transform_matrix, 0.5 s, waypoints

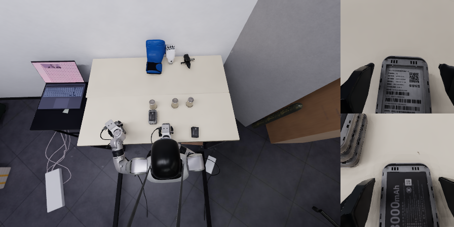R 259 6 28, 81 0 -58, 0 -100 1, 73. L 282 373 83, 64 50 -59, 62 -78 0, 73. Camera 0 -15 1006, 35 -2 -94, -6 -100 0
right matrix: 0.581 0.004 0.814 0.259 0.008 -1.000 -0.001 0.006 0.814 0.007 -0.581 0.028; gripper: 0.073
left matrix: 0.458 0.621 0.636 0.282 0.366 -0.784 0.501 0.373 0.810 0.003 -0.586 0.083; gripper: 0.073

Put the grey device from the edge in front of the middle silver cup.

right matrix: 0.579 -0.001 0.815 0.261 0.001 -1.000 -0.002 0.004 0.815 0.002 -0.579 0.013; gripper: 0.052
left matrix: 0.458 0.620 0.636 0.282 0.366 -0.784 0.501 0.373 0.810 0.004 -0.587 0.083
